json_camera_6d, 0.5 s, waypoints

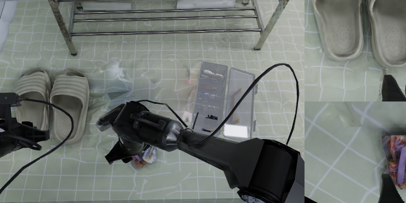R -51 134 721, -2 44 90, 81 -51 28, 27. L -288 66 632, -1 -6 100, 100 -2 0, 20. Camera 761, 0 -45 -89
{"right": {"position": [-0.051, 0.134, 0.721], "rotation": [-0.581, -0.736, 0.348, 0.814, -0.511, 0.276], "gripper": 0.027}, "left": {"position": [-0.288, 0.066, 0.632], "rotation": [-0.024, -0.998, -0.062, 1.000, -0.024, 0.004], "gripper": 0.020}}

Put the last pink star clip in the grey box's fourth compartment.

{"right": {"position": [-0.053, 0.149, 0.758], "rotation": [-0.581, -0.712, 0.394, 0.813, -0.524, 0.253], "gripper": 0.029}, "left": {"position": [-0.288, 0.066, 0.631], "rotation": [-0.023, -0.998, -0.062, 1.000, -0.023, 0.004], "gripper": 0.019}}
